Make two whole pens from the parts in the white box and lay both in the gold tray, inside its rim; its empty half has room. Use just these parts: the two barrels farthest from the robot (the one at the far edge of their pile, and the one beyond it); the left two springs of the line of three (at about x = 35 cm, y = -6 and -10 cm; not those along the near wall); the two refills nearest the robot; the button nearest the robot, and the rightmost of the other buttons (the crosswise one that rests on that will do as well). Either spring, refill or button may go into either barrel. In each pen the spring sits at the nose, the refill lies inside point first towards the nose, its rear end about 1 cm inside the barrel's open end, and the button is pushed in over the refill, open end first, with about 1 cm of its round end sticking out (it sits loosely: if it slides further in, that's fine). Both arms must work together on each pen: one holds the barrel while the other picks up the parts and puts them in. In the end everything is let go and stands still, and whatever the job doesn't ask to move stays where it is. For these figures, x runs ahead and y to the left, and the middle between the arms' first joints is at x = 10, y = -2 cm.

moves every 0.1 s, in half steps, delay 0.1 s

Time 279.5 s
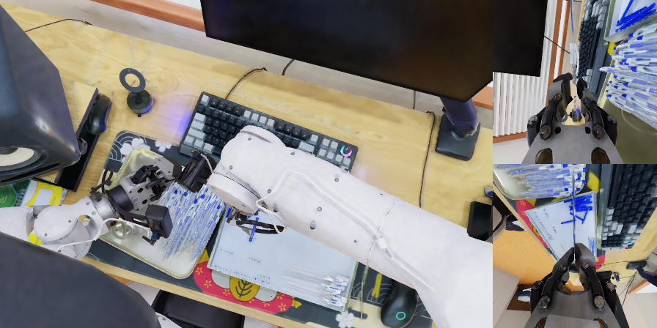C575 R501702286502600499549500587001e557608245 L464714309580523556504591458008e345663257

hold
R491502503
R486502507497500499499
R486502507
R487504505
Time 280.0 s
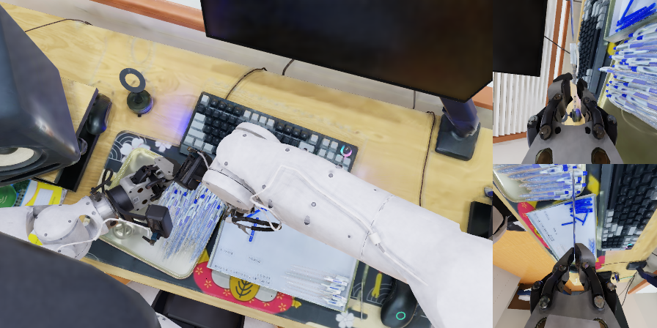C575 R499702287503600498549500587001e555608246 L464714309580523556504591458008e345663257

R480506509
R471510515e469498520
R457514522e457502528
R449518529
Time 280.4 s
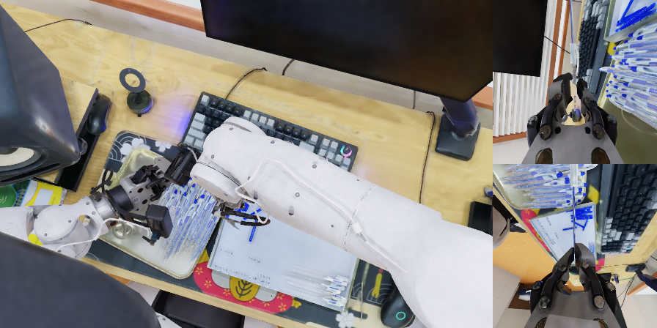C575 R494704289503600498549501587001e550609250 L464714309580523556504591458008e345663257

R443520531
R441520530
R453516523
R464512517
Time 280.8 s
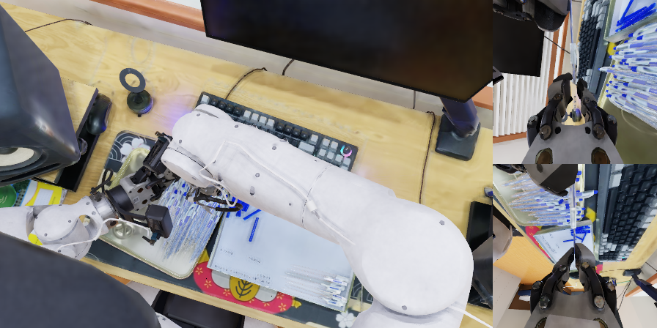C575 R483708295503600498549500587001e541612256 L464714309580523556504591458008e345663257

R482506509
R492502501
R499500498
hold
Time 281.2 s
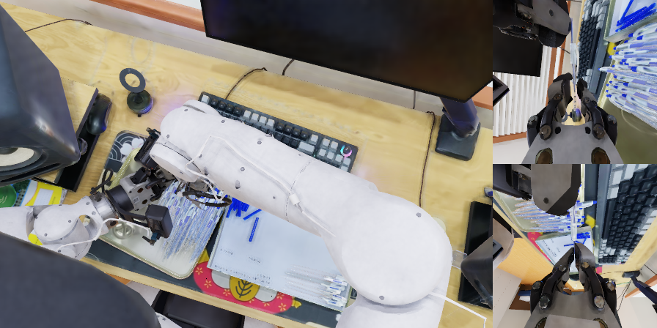C575 R480709297503600498549500587001e537614258 L464714309580523556504591458008e345663257

R496502501
R492502503
R490504502
R492504501
R491504503
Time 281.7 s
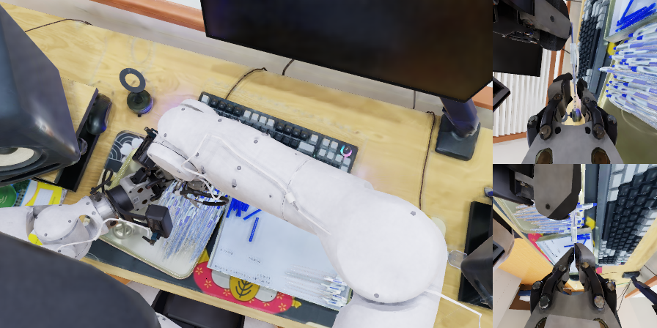C575 R479709298503600498549500587001e536614258 L464714309580523556504591458008e345663257

R489502506
R492502503e488492502
Re494490500
hold
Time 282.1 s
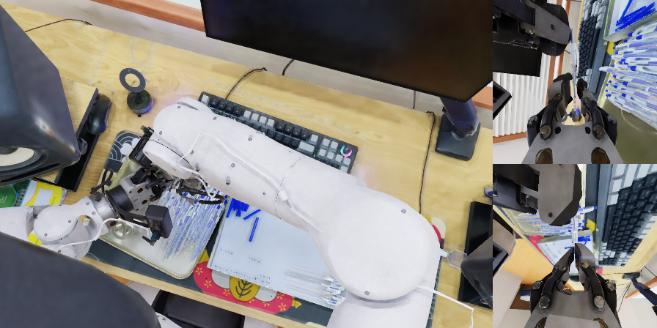C575 R477710298503600498549501587001e534614259 L464714308579523556503591458008e345663257

hold
hold
R502500499502500499514
R502500499502500499509
R503500501500500500505
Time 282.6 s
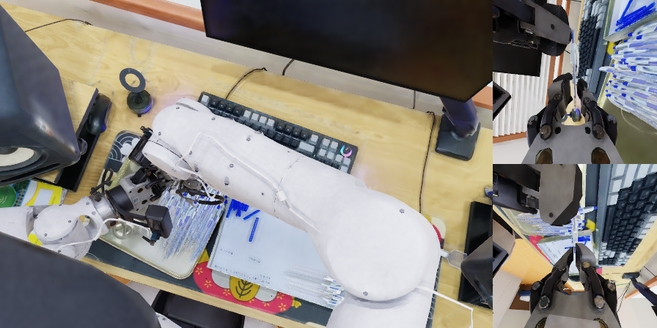C575 R477710298503600498549500587006e533613259 L464714309579523556503591458008e345663257

hold
hold
hold
hold
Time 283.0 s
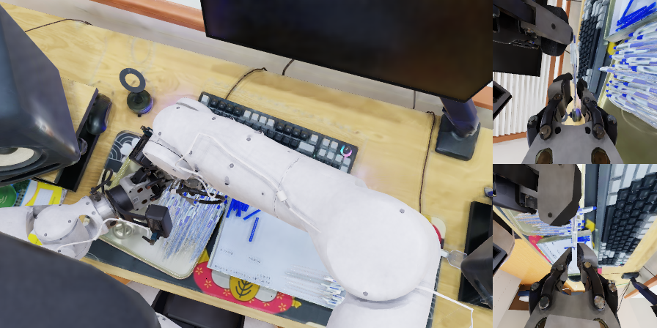C575 R477710298503600498549500587008e533612259 L464714309579523556503591458008e345663257

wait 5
Re482474498
Re464450496
Re453442494
Re448442491
Re440440488
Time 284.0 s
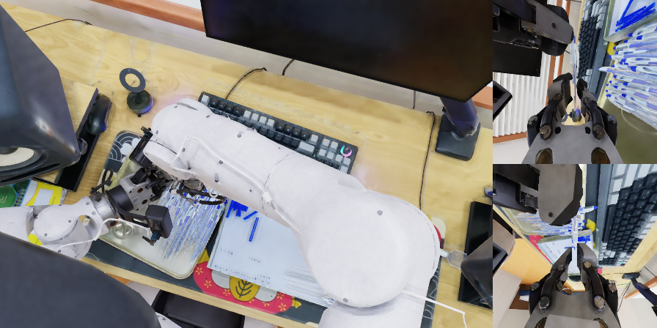C575 R477710298503600498549501587008e528606258 L464714308580523556503591458008e345663257

Re431440485
R501498504e427442482
R501498504
R501498504
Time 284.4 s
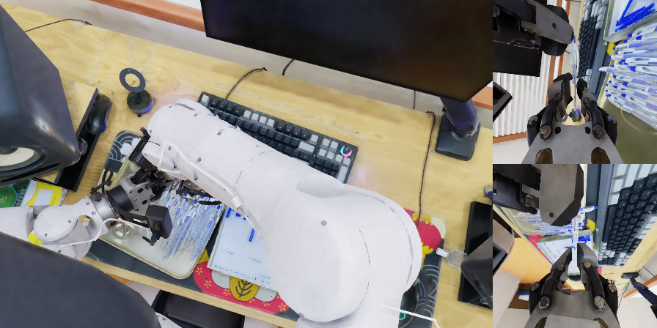C575 R477710298503600498548500588008e519598256 L464714308580523556503591458008e345663257

hold
hold
hold
hold
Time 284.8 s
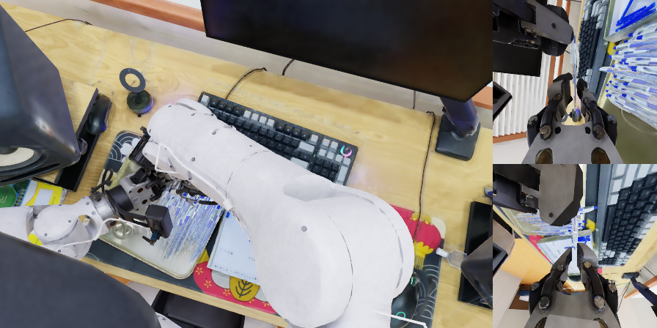C575 R477710298503600498549500587008e517596256 L464714309580523556503591458008e345663257

hold
hold
hold
R536482481
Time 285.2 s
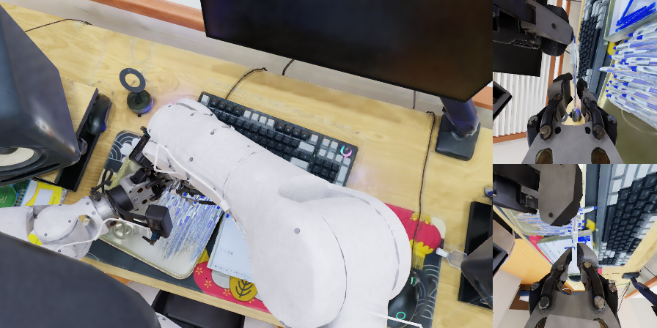C575 R477710298503600498549500587008e517595255 L464714309580523556503591458008e345663257

R569464462
R571468466504512499500
R549482476507524502500
R535498474508536504500 L500502500492500484492
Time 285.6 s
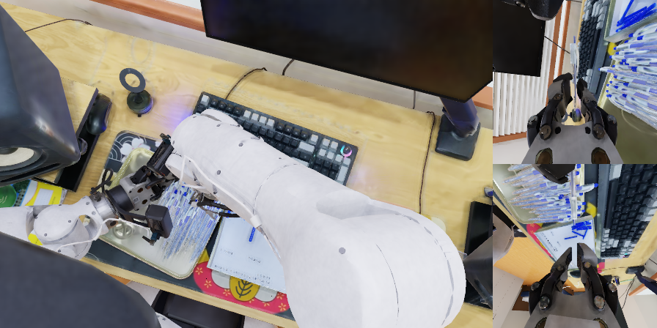C575 R487705292502600500553499585008e523588250 L464714309580523556504591458008e345663256

R533506475510544503500 L500500500481500466492
R530518470508546504500 L496508501476500462492
R527526469508546504500e542508493 L496506501478500463492
R523532470508546504500 L496506501478500463492
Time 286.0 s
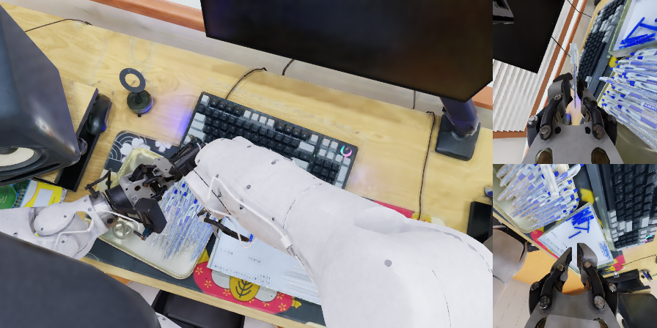C575 R493707287501600507577495563008e530586247 L465713309584510554524581447008e346665255

R516536467508546505500 L497506499476500462492
R512534470508546504500 L496506499478498463492
R511532472508546504500 L496506499478498463492
R508530476508544505500 L498508501486500480492
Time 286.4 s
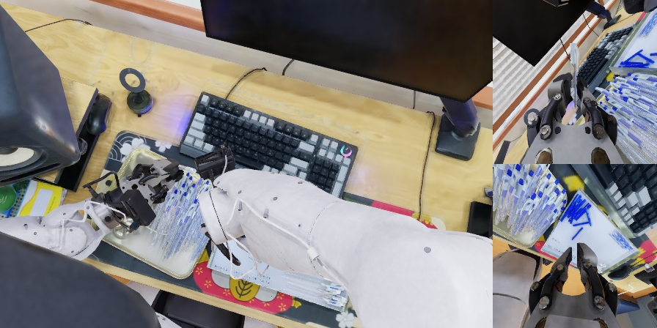C575 R497714282502599514594494533008e538591247 L464712309584494553545561435008e349670253

R507530474506544506500 L498508501
R510538469506546506500 L498504501
R511546466508546505500
R509548467506546506500e516548513
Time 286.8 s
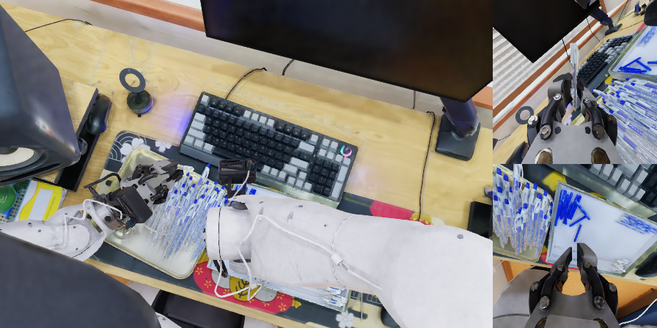C575 R500720279505598521600495499008e546600248 L464713309584492553548556433008e350672251

R505546473506546506500e497536516
R510552486506530500500
R503566486501518502500
R501544491499510503500
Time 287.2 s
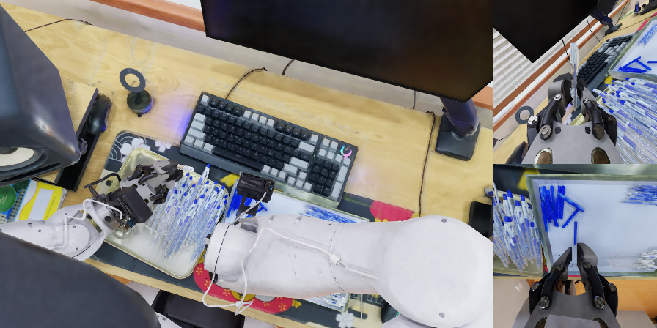C575 R501730275508597525596500472008e548609251 L464713309584492553548556433008e350672251

R502516493e486504509
Re487490505
R503500503
hold
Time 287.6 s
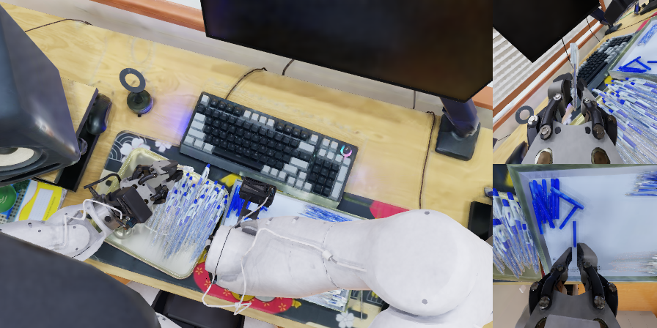C575 R501734274507597524595500469008e547612253 L464714309584492553548556433008e350672251

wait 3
R501514497 L500500500510500516492
R502526495 L500502500521500533492
R501528496 L499496503523500539492
R499524498e483512511 L500494500523500539492
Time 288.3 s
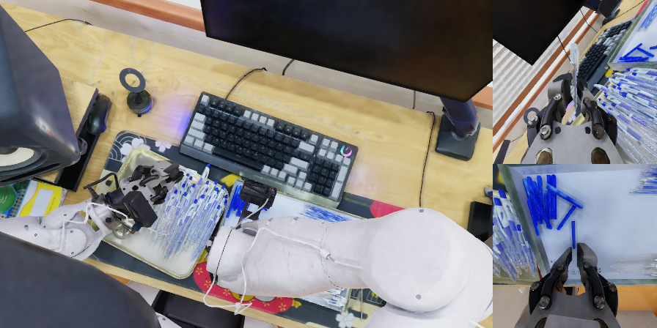C575 R501737273508597524595500469008e546614254 L464715309585501553538569438008e349669253

R498516501e483504511 L502492499524500538492
R500512500 L500494500524500538492
R500506500 L501494502523500539492
R500504500 L501494502523500539492
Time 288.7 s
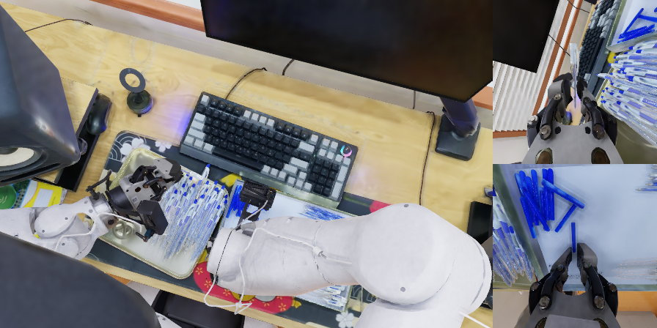C575 R501740273508597524595500469008e544616255 L464715309582516555515586452008e346664256

R500502500502500499491 L503490501514500520492
R500502500502500499491 L502492499
hold
hold
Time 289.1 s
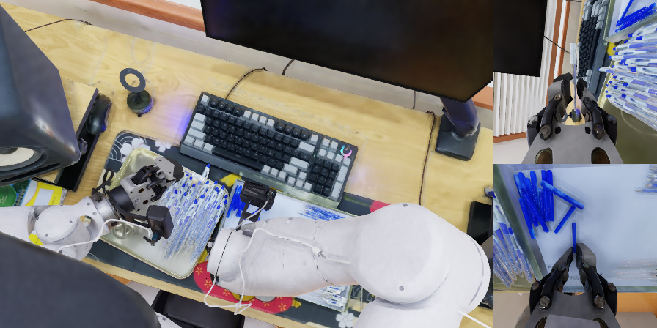C575 R501740274508597525595500469004e544616255 L464714308580522556504591459008e345662258

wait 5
R498470501
R498438501
R497430516497480499496
R495442521495462498496
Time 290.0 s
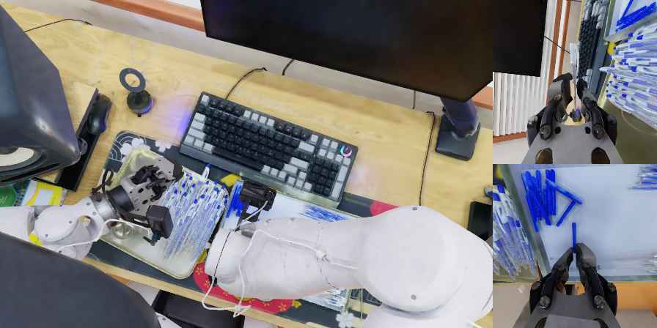C575 R501734272507597523596499472004e544610254 L464714308579522556503591459008e345662258

R496446529496458495496e467422484
R496448531494456494496e458424485
R498452537495454493496
R500458536496456495496
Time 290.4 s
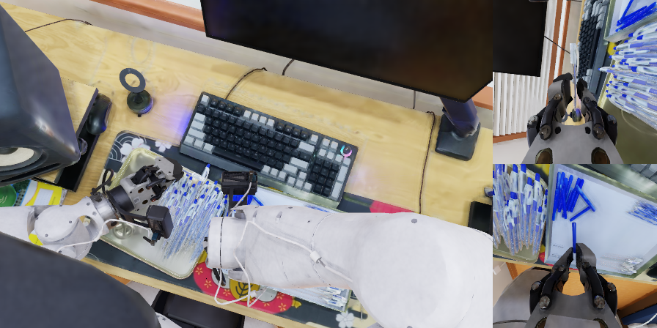C575 R498724275502598517600497503004e539597251 L464714309579522556503591459008e345662258

R499462532494456496496
R499464532496456495496
R497464533496456495496
R498464530494456494496
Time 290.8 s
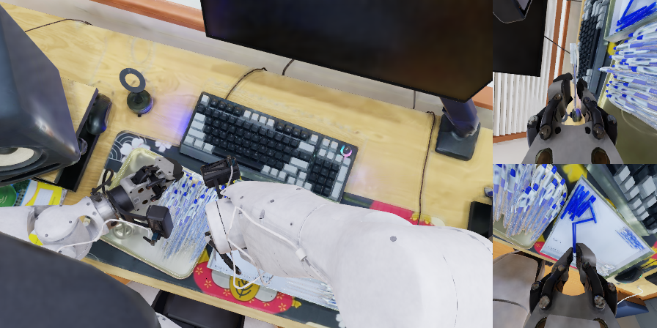C575 R497718279499599511593497537004e532589248 L464714309579522556503591459008e345662258

R497462533494456494496
R495460534496456495496
R492460537496456495496
R488460538494456496496
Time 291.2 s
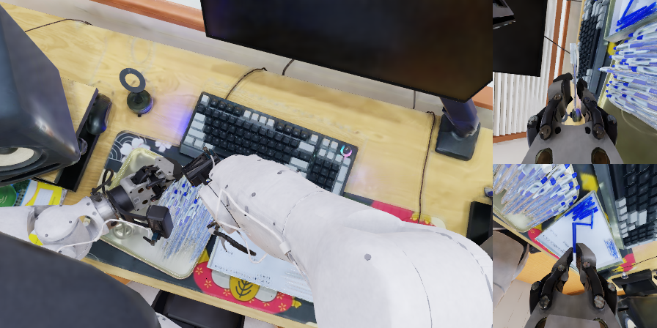C575 R496711283500600504576498565004e527585247 L464714309579522556503591459008e345662258

R483466536495454498496
R484474531495454498496
R475490530499474496496
R465502532501490497496
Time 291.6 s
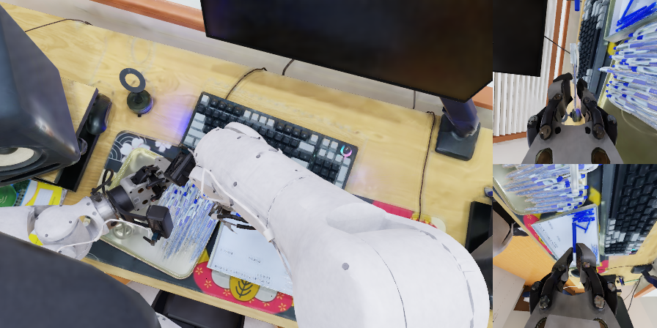C575 R493706289501600499552501585004e523584247 L464714309579522556503591459008e345662258

R469504520
R478502515e504516511
R489500510e511510507
R494498506
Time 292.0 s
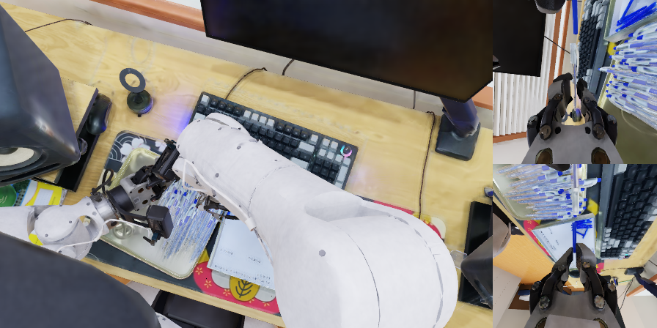C575 R488707292503600498549500587004e520587250 L464714309579522556503591459008e345662258

R500496506
R498494507
R498494507
R500496506
R500496506
R499498504
hold
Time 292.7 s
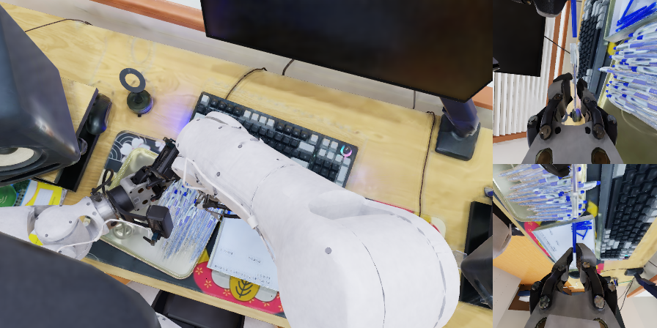C575 R488707292502600499549500587004e521588250 L464714309579522556503591459008e345662258

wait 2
R499498503
R498498505500496500496
R498498505
R494502502
R495502498e510508503
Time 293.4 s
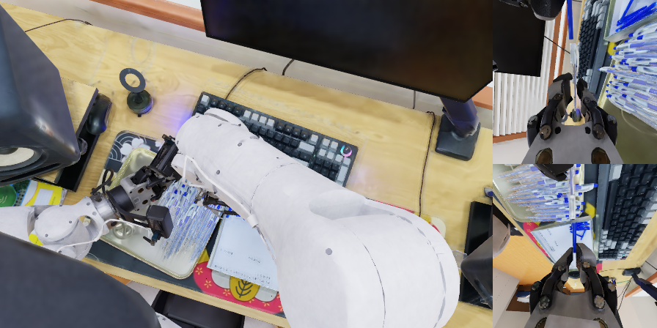C575 R487706294502600499548500588004e521588250 L464714309579522556503591459008e345662258

R497504497e511508502
R499502496
R499502498
hold
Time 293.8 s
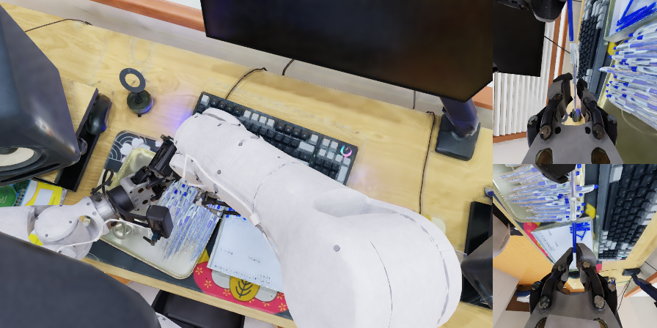C575 R487707294502600499548500588004e522589251 L464714309579522556503591459008e345662258

hold
R497502499
R497502499
R496502499
R496502499
R496502501
Re512508504
Re514508503
hold
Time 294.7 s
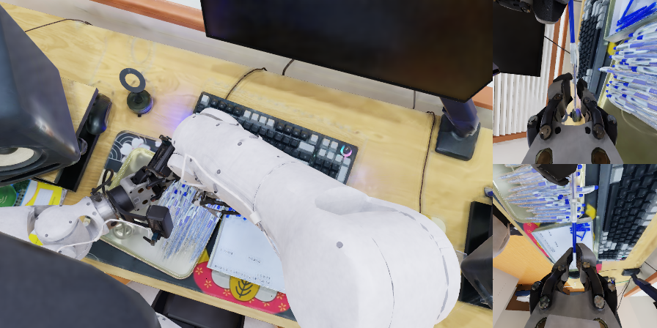C575 R486707294502600499547500588004e523590252 L464714309579522556503591459008e345662258

R498500501
R498502501
R498502501
hold
R498500501
hold
R496502501
hold
Re510508503
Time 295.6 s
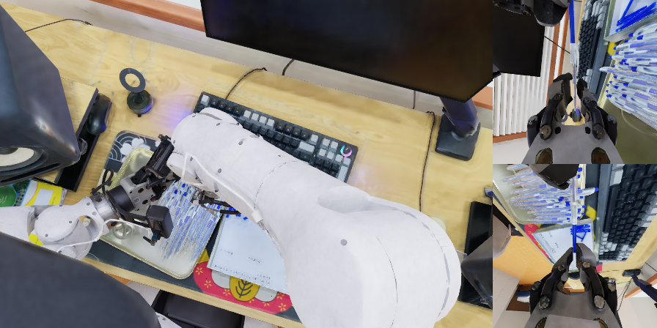C575 R486707294502600499548500588004e523591252 L464714309579522556503591459008e345662258

R498500501e511508502
hold
hold
hold
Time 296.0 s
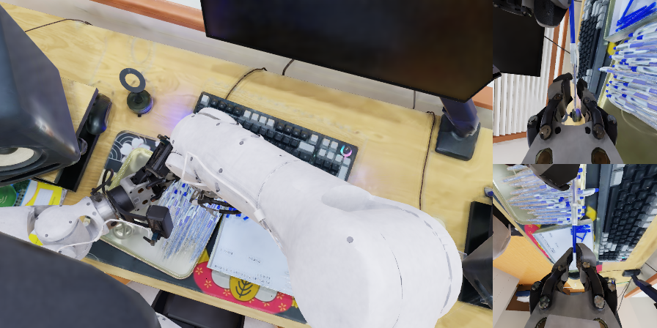C575 R485707294502600499547500588004e524592252 L464714308579522556503591459008e345662258

hold
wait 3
R497502503
R494502506
R491502505
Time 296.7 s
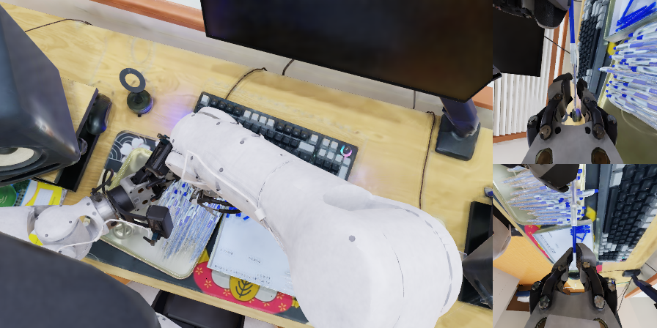C575 R485707294502600499548500588004e524592253 L464714309579522557503591459008e345662258

R491502503
R486504507
R480506509
R476508511
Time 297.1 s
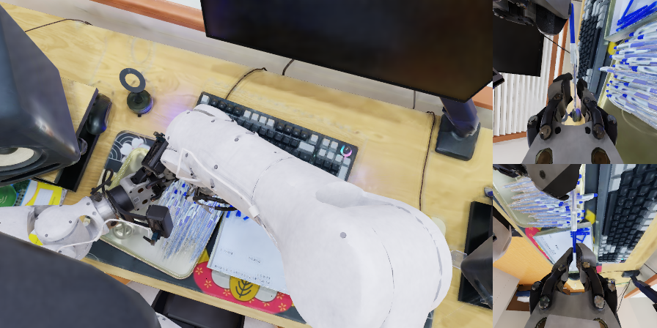C575 R483708296502600499548500588004e523594254 L464714309579522557504591459008e345662258

R478508510e498522511
R480506509e502522510
R482506509
R489504506501500502514
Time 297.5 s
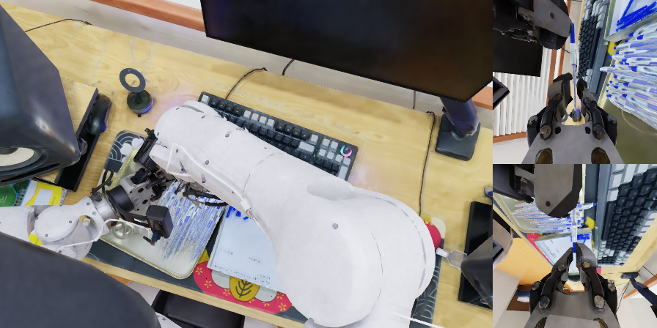C575 R479709298502600499548500588004e522597255 L464714309579522557503591459008e345662258

R494502502501500502505
R517494489
R539488479
R536498489
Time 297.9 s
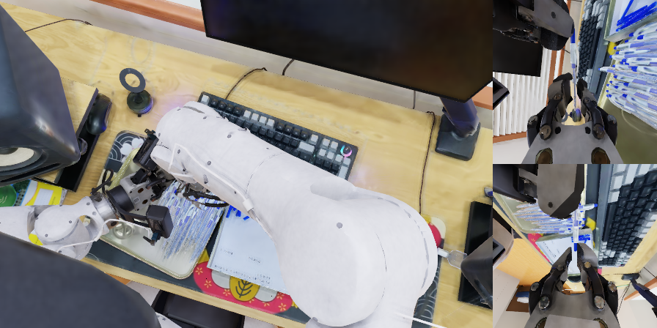C575 R480709297501600499547501588009e523597255 L464714309579522557504591459008e345662258

R521512499
R503514501500500500491
R496508501500500500491
R489504506
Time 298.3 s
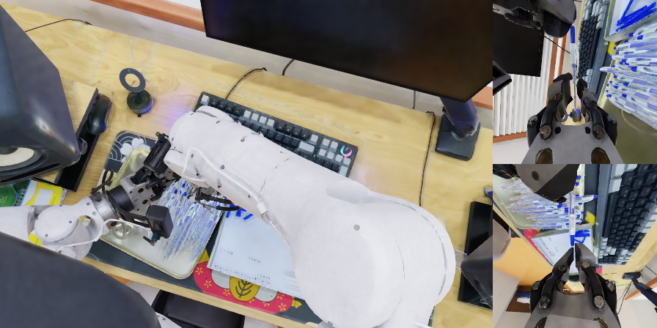C575 R484710296501600499548500588001e525596255 L464714309579522557503591459008e345662258

R488506507
R489504504e500514506
R490504502e502514506
R494502502
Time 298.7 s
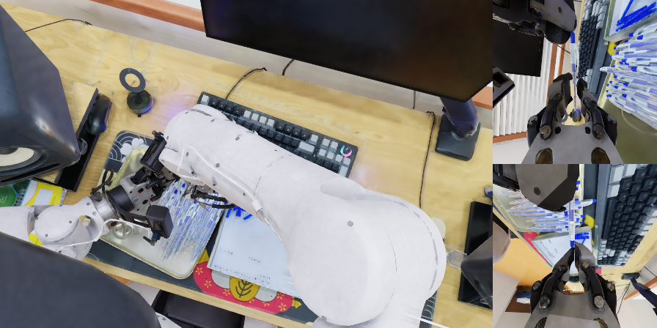C575 R482711297501600499548500588000e524598256 L464714309579522557503591459008e345662258

hold
hold
hold
R536480481500500500514
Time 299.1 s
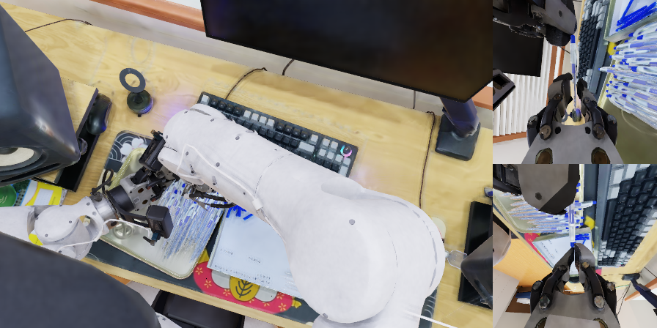C575 R481711297501600499548500588000e526598255 L464714309579522557503591459008e345662258

R574462463500500500510
R607460465500502500507 L489502500484488502492
R618468474503504501500 L480504497468474505492
R622476479503508503500 L479498490466470506492
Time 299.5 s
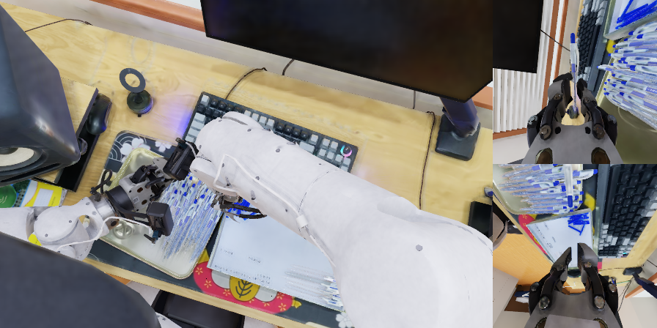C575 R497705292501600499548500588010e536591248 L462715309575529560505587452008e345662258

R621480481501508504500 L481496490466470506492
R620484484501508504500 L478498491463470505492
R620484484504508505500 L479498490465470504492
R620484484504508505500 L478502487466468506492
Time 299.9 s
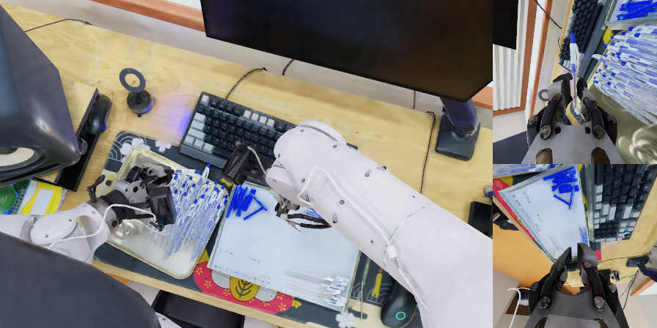C575 R521701288498600501551500586010e552587236 L457717308558549565515572432008e345662257

R620482484501508504500 L477504485465468504492
R618482485503508503500 L477504483465470502492
R619482488504508505500 L476508485466470500492
R620484486504508505500 L477510483466470493492
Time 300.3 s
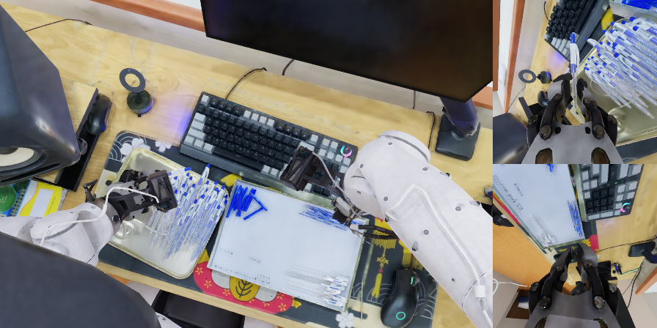C575 R545698285496600502554500584010e564588223 L450719304541568561530553421008e347665257

R621484488504508505500 L473516480467468491492
R570490494503506503500 L468524476467468491492
R523496500 L464530473464468490492
L466534478465468491492
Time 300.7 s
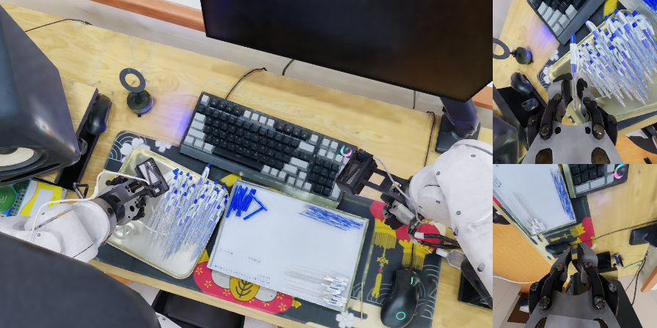C575 R563696283494600504557500582010e570590214 L445724299533580550551529419008e347666255

L470536483468466495492
L479540490470464498492
L487544494468462501492
L494544500472466500492
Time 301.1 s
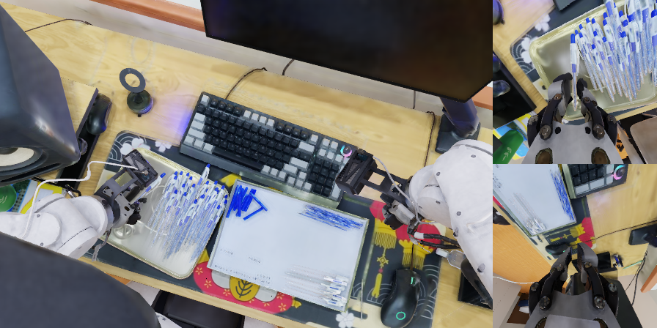C575 R563696283493600505557500582010e570590214 L439732295524590536571509430008e347668252

L497542503478472499492
L497538503487484500492
L499536503496494501492
L498520501500498500514
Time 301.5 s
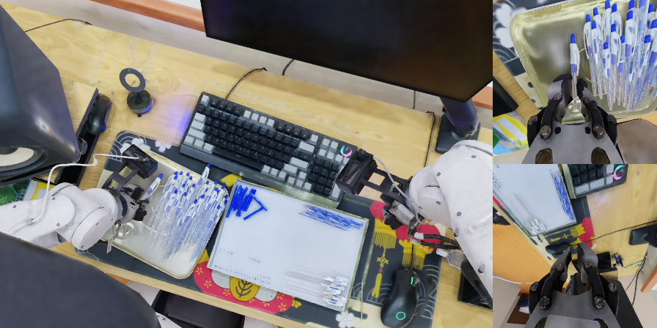C575 R563696283493600505557500582010e570590214 L438740295519594528581501442008e352673252

L499510496500500500509
L499502498500500500506
hold
hold
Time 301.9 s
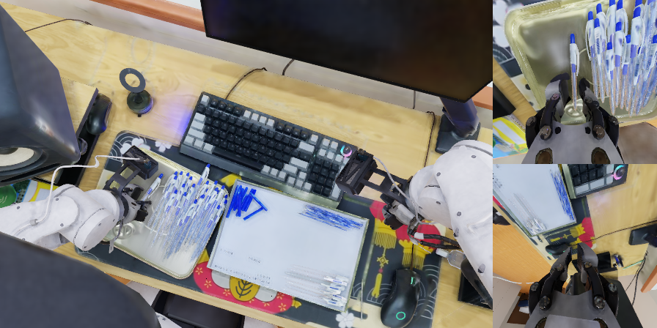C575 R563696283493600505557500582010e570590214 L438741295519594528582501442017e351673251

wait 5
L505456502513510489500
L510410503527520475500
L530396506534524471500
L548406504533524473500
L576434492527528482500
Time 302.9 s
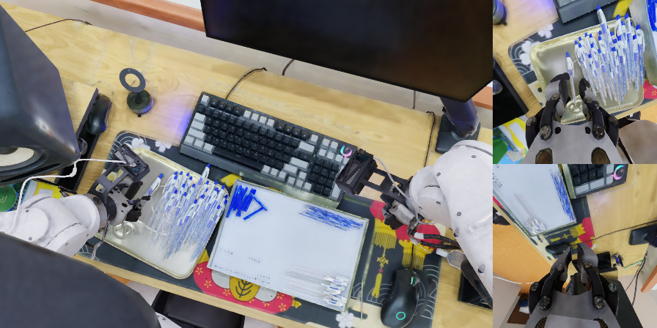C575 R563696283493600505557500582010e570590214 L443725296539583541573500432017e345667248

L591458482524532491500
L617480464520538501500
L630496455518540508500
L637502450519540510500
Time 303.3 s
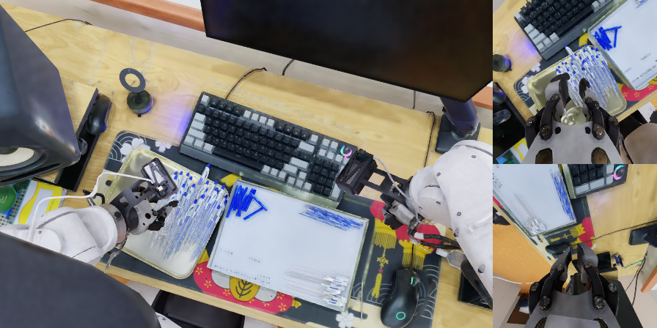C575 R563696283493600505557500582010e570590214 L463718291551574543554511417017e353673252

L633504451519540510500
L633508449519540510500
L631510450519540512500
L628516447517540513500
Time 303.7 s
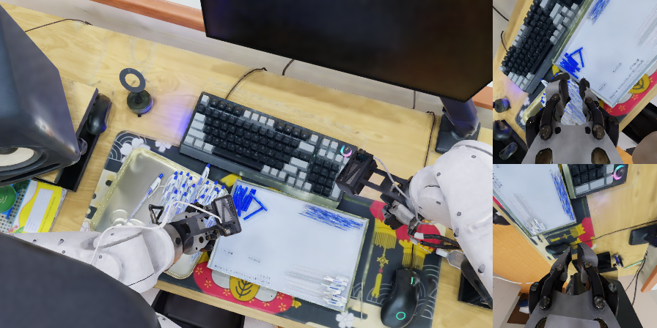C575 R563696283493600505557500582010e570590214 L489720281557573537527526407017e376684259

L625518450519540512500
L614524450499534520500
L607528450478526527500
L606528457474522529500
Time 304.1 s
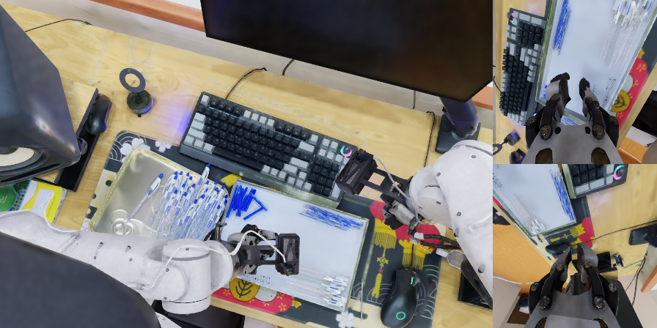C575 R563696283493600505557500582010e570590214 L513725269555580523498529404017e401685263

L601532457472522529500
L599538455473522531500
L601540455473522531500
L559522476485512518500e597440490
